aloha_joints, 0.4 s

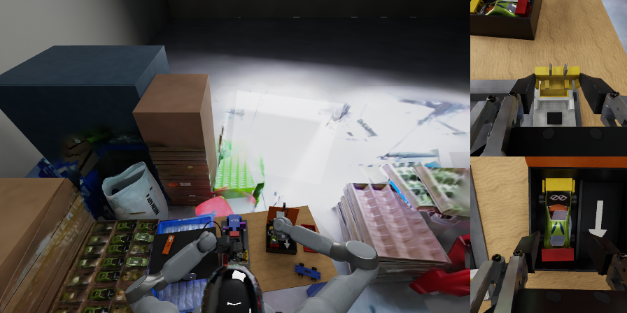R joints 16 38 -75 97 135 -25 53, 511 -246 164, 28 -3 -96, -8 -100 1, 56. L joints 32 -57 24 -96 -9 28 50, 395 -57 150, 2 -71 -71, -100 -3 0, 56. Camera -68 -8 1436, 71 1 -71, 1 -100 0
[0.566, -0.991, 0.425, -1.673, -0.155, 0.487, 0.872, 0.56, 0.283, 0.660, -1.307, 1.697, 2.350, -0.430, 0.932, 0.57]

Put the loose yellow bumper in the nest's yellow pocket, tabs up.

[0.565, -0.991, 0.421, -1.672, -0.154, 0.491, 0.868, 0.46, 0.308, 0.665, -1.341, 1.697, 2.360, -0.418, 0.919, 0.57]
